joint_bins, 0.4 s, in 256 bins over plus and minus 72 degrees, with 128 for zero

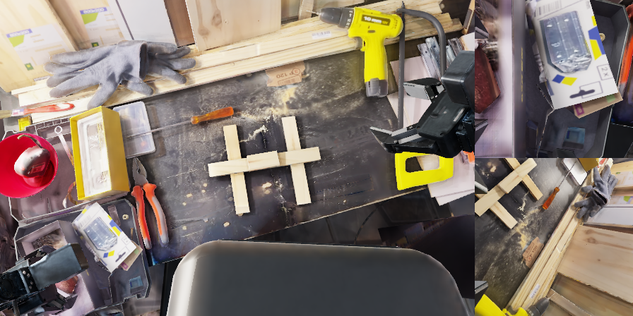R joints 6 -49 -7 -147 -34 73 36, 361 -198 235, 41 57 -71, 82 -58 0, 87. L joints -40 110 -110 -145 29 35 0, 55 371 47, 7 -12 -99, -87 -49 0, 82. Camera 151 36 836, 19 1 -98, 5 -100 0

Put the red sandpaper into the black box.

128 128 128 128 128 128 128 209 130 149 137 113 124 127 116 198
